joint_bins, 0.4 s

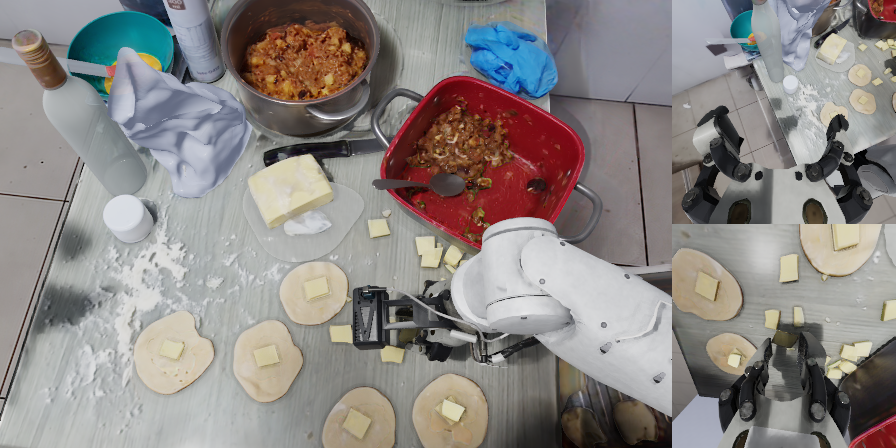R joints 12 -48 -3 -105 3 -33 72, 372 -74 51, -5 34 -94, 99 12 -1, 36. L joints 113 -29 -162 -118 -8 -18 -80, 355 440 260, 75 -31 -58, -40 -92 -3, 120. Camera 189 8 815, 39 5 -92, 12 -99 0

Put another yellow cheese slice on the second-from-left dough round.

127 79 128 135 128 169 126 52 128 128 128 128 128 128 128 255
